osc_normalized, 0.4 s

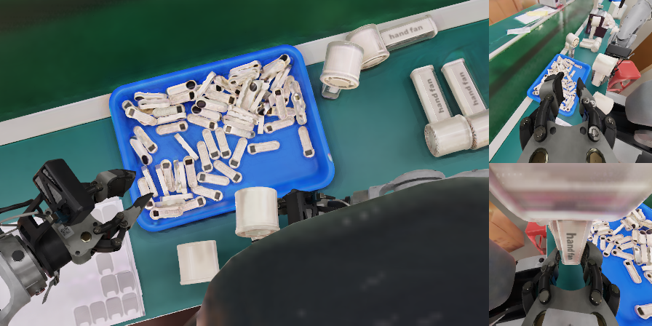R 232 9 99, 17 95 -28, 97 -21 -13, 39. L 309 148 257, 36 -87 -32, -91 -41 7, 21. Camera 183 42 1022, 16 -4 -99, -26 -96 0

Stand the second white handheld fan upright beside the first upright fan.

[-0.084, 0.052, -0.165, 0.066, -0.224, 0.091, 1.00, 0.010, 0.055, -0.002, 0.000, -0.094, -0.061, 0.64]
